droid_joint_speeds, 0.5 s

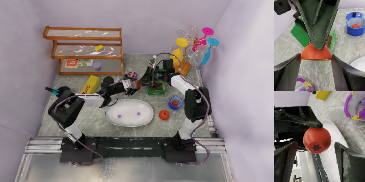R joints 13 103 69 -8 -66 25, 345 -58 179, 9 96 -27, 39 -29 -88, 73. L joints -36 98 42 53 33 17, 332 -34 177, 36 -93 -2, -91 -35 -24, 57. Camera -156 5 976, 48 -4 -87, 0 -100 5

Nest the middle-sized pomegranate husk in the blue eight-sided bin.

[-0.01, -0.03, 0.00, -0.01, -0.04, -0.03, 0.18, 0.00, 0.00, 0.00, 0.00, 0.00, 0.00, 0.49]
